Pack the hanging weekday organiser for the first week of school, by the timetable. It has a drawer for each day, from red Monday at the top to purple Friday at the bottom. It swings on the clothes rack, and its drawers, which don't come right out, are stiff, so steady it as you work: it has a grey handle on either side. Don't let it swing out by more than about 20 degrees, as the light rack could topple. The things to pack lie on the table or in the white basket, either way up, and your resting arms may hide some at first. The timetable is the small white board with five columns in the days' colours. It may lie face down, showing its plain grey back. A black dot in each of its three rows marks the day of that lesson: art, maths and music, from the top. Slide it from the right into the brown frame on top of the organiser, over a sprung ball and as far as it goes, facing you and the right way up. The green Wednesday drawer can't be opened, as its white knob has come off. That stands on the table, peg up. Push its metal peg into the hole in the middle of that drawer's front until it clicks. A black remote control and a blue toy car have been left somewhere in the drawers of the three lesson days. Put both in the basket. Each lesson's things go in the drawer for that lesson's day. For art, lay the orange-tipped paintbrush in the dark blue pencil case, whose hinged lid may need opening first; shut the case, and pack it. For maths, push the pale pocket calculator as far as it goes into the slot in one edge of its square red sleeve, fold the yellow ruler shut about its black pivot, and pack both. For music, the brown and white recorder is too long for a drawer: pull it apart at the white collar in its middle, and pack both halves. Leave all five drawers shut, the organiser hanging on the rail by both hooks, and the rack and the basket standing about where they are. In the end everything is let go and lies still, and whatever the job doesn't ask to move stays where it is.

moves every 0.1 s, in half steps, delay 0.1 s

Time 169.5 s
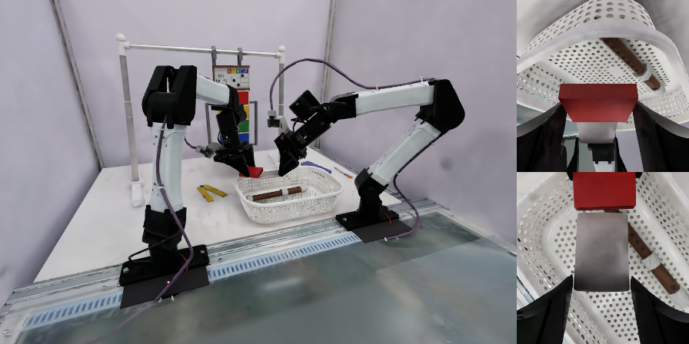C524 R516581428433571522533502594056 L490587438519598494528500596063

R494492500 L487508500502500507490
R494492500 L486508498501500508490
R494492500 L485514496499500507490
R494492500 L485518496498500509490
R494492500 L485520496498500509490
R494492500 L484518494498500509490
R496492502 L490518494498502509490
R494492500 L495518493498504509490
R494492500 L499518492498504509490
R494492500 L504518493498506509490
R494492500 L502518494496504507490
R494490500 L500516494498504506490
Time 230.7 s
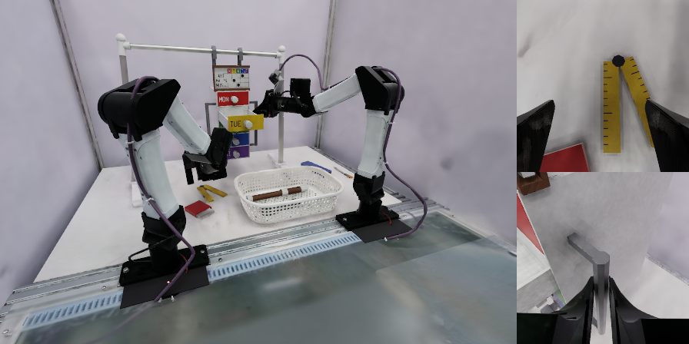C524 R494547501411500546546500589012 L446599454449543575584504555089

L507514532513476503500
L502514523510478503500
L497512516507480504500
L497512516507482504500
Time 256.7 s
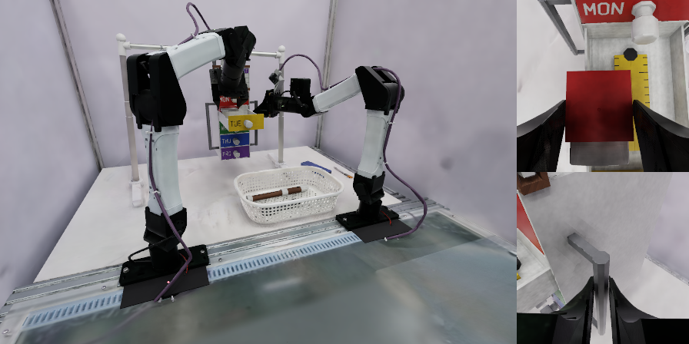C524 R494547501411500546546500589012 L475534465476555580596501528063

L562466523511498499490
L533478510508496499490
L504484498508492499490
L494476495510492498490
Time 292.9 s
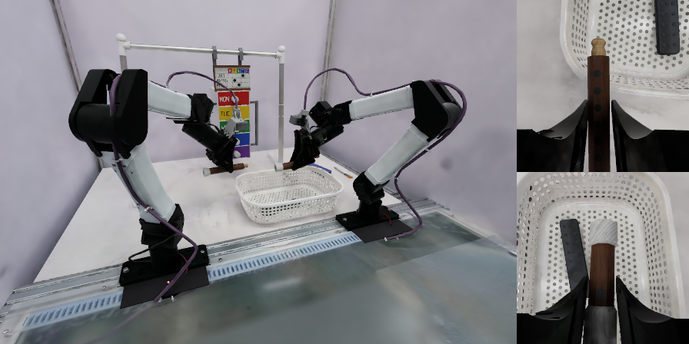C524 R522582437416550477472496596026 L473582434562568539545509411020

R431500520503526484490 L437510491496478499490
R426500519503534487490 L434514494496480499490
R409498509502534488490 L419520494494476498490
R423496511502530491490 L439514495497482497490
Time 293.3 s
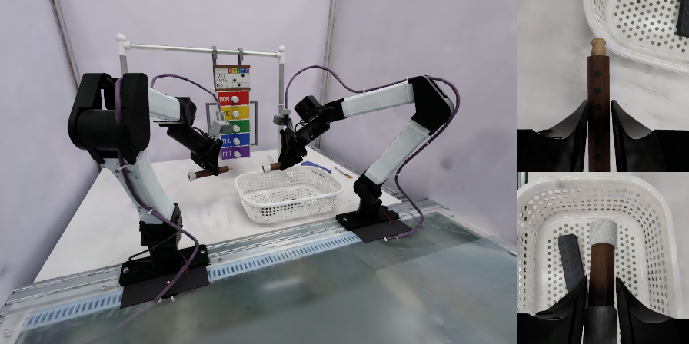C524 R512582435420556481476499597026 L461584434556569546559506419020

R421494519501538496490 L443514493500486497490
R416494518503544497490 L444516492501486496490
R400492507501544498490 L427520493501480496490
R417490508502538501490 L444516495500486497490
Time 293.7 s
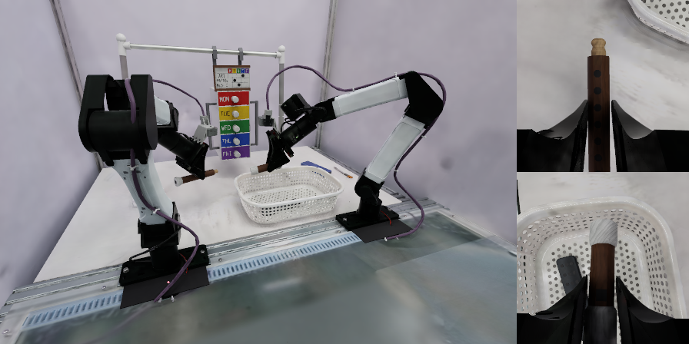C524 R501582433421561488485501599026 L449588433550570551569504427020

R416490515503544505490 L447518494500488497490
R412490517505546507490 L446522493501488496490
R395492506506546508490 L428534492500482494490
R413490507506540508490 L447532492498486496490
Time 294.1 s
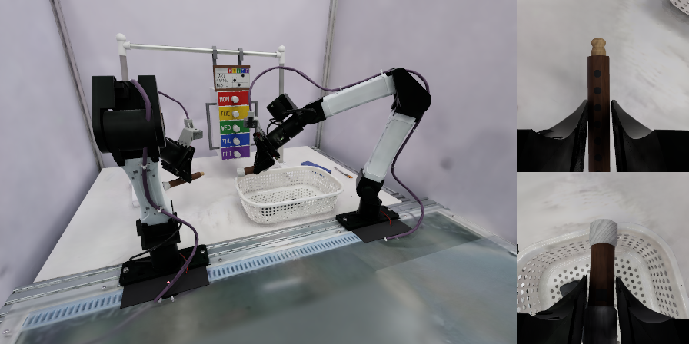C524 R490583431422563498498501600026 L438591431545569557577503436020

R416492513508542512490 L450532497500488494490
R413492516511546515490 L448532500503488497490
R396492509513548516490 L429540500504482495490
R411494506511540515490 L443532502504488498490
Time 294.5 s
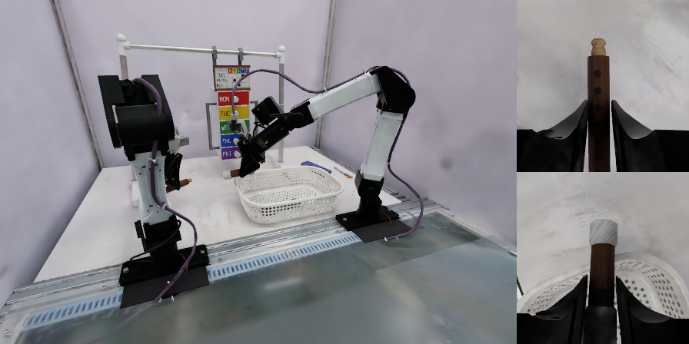C524 R479585429423563509510499599026 L429597429540570559583499445020

R414492509513542519490 L449532504505490497490
R413490513514546520490 L448534506507490498490
R397492507516548521490 L438544502505486497490
R415490504513540522490 L452536504504490498490
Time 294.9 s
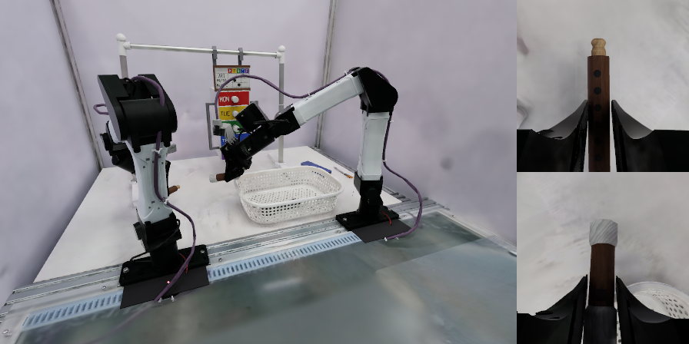C524 R467587427423561521523494597026 L419603428536570562588497453020

R421496507513544522490 L474534509507496501490
R420496511513548522490 L491534514509502502490
R403494509515550523490 L497544510507502501490
R412518517512552526490 L495542512506502500490
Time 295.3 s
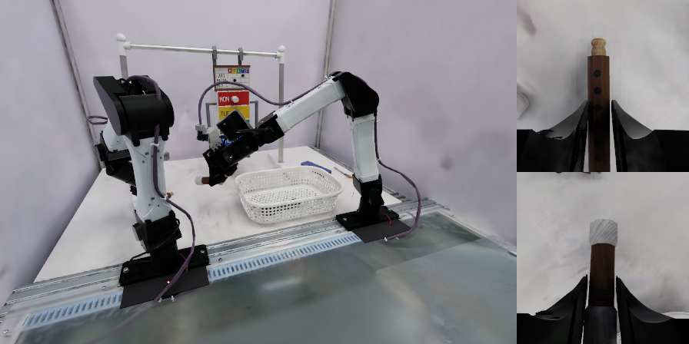C524 R455590425425557534535491593026 L417609427534570563589497455020

R434540531508556528490 L494534513507502501490
R457542542505552528490 L493522515509502502490
R470544551503550531490 L494510513509502502490
R476536550501544533490 L495504512507502501490
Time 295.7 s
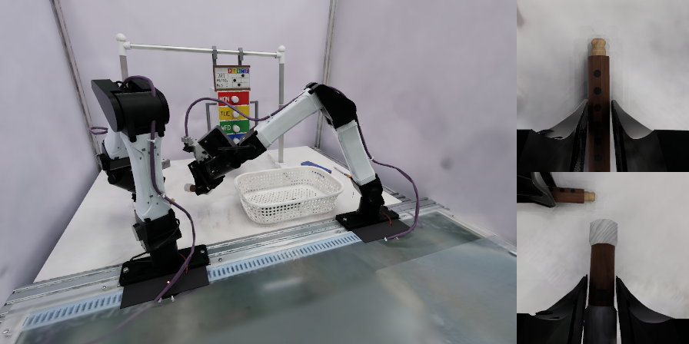C524 R448601428430554547550491586026 L416614427534570563589497455020

R480530551500542534490 L498500512504502501490
R488530545501536530490 L501500508
R498538540502530523490 L502500507
R506540534504526517490 L502500507
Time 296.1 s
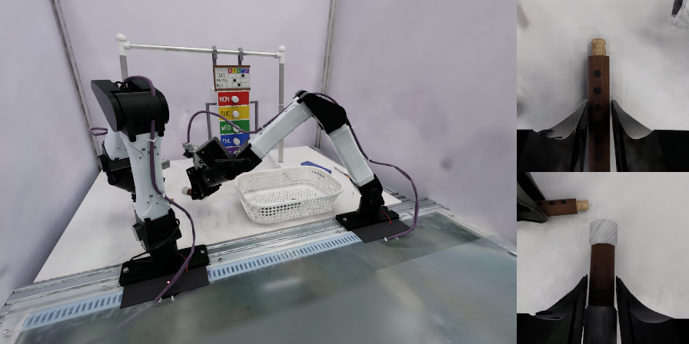C524 R444605430429547552559498581026 L416614428533569564589499455020

R508540528505522512490 L503502505
R512538523505520510490 L503500505
R513534522504520508490 L502498504
R515526523504520508490
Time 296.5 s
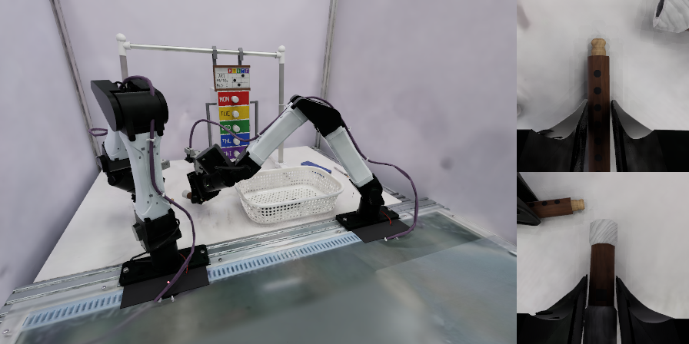C524 R444609431429546554560500580026 L415614428533569565589499455020

R515526523505518507490
R515528523505518507490
R517534523506518505490
R517536523506518505490
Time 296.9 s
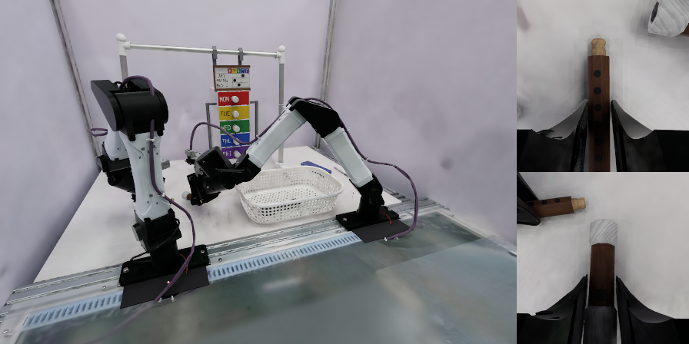C524 R443611431429545554560501580026 L416614428534568565589499455020

R517530523505518504490
R517522523506518505490
R517516523506518505490
R517514523506518505490
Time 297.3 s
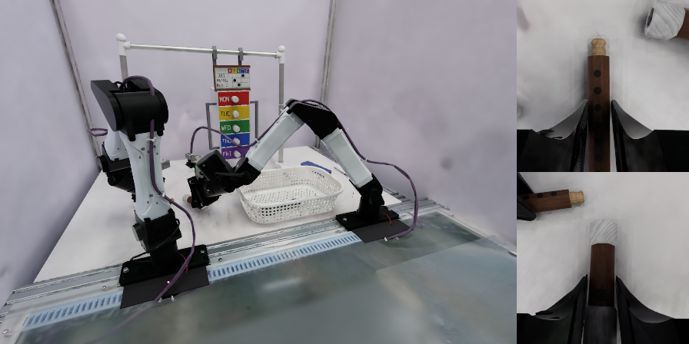C524 R443613431429545554560501580026 L416614428534568565589499455020

R517516523505518504490
R520516522505518504490
R517514520506516502490
R514510517506514502490
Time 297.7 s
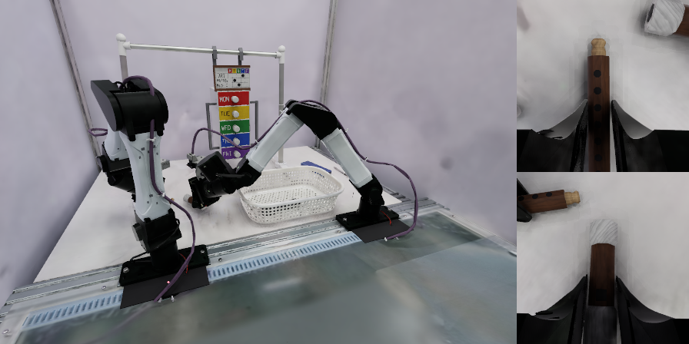C524 R445614432430544556563500578026 L416614428534568565589499455020

R505500512505510504490
R505498507502506501490
R502496501
hold
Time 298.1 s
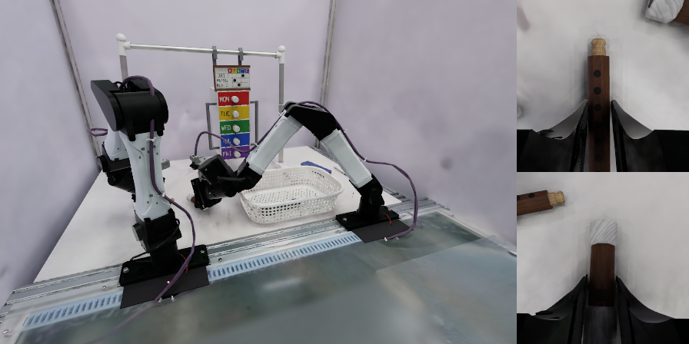C524 R445615434433542561567500574026 L416614429534568565589499455020

hold
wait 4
R500498497501498498514 L501502498500500500514
R500498497500498500511 L501502498500500500514
R500498497500498500511 L501502498500500500513
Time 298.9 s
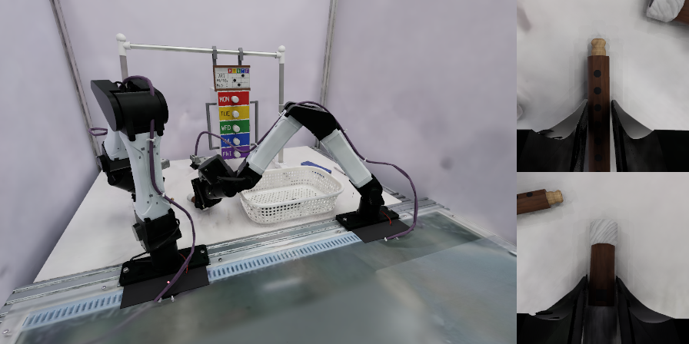C524 R446615434433542561567500574037 L415614429534568565589499455032

hold
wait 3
R500472497 L503476500
R500446497 L503450500
R511412496 L518424513505492494500
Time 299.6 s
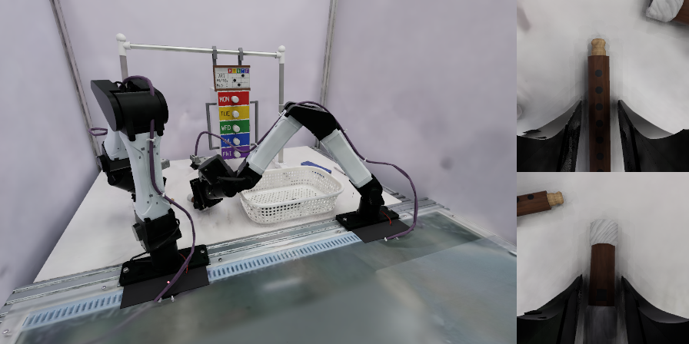C524 R446615434433543561567499574037 L416613428534569564589497455033

R519376493502496504500 L534404528512486492500
R528360492502496510500 L557414535513478485500
R537370490505496510500 L567432538511474478500
R550398487505494504500 L563448543511468475500
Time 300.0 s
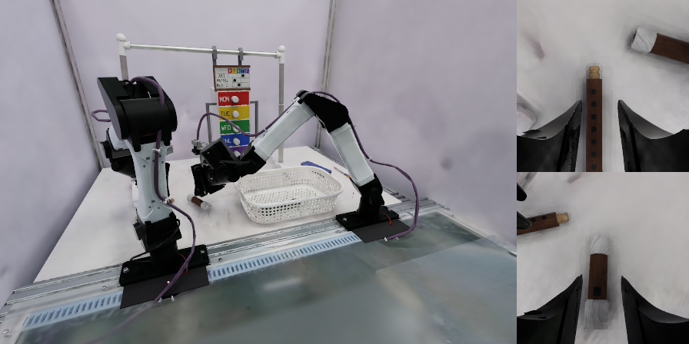C524 R449596435431539561567503574037 L423599434534562571590500457033

R541446485505494497500 L538474529506470481500
R546456492507494495500 L530474533507464482500
R551452499507494498500 L526466540510462485500
R566440506507492501500 L537456549513458485500
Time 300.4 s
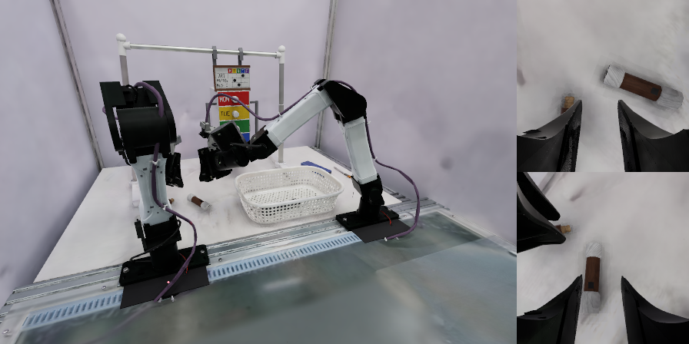C524 R455589434430538561566501575037 L432595438534557575593491465033

R546440505506494502500 L523460541512466489500
R544444522506492508500 L516458543515462489506
R547462537508492506500 L517460545514458486506
R564480554509490505500 L530454551519456484505
